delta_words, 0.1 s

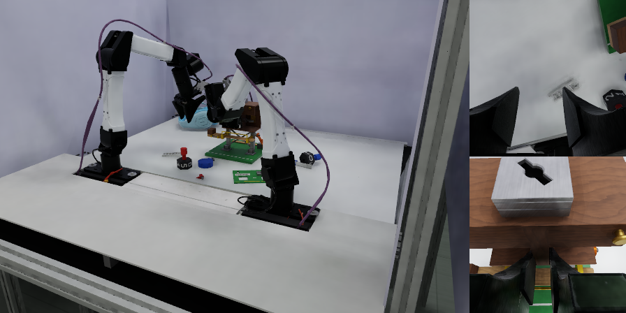R 14 386 1364, 44 21 88, 90 0 -44, 16. L -189 386 1444, 23 94 23, 63 4 -78, 52. Camera 513, 0 36 93, 100 0 0

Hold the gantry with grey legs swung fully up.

R left 4 up 1 away 2 ccw 2 close 16 L open 1
